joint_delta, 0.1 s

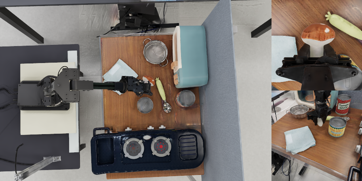R joints 2 24 14 7 46 129, 355 33 38, 9 10 -99, 74 -67 0, 22. Camera 327 -73 1194, 0 7 -100, 100 0 0

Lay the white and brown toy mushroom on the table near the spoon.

R502517500500496500478
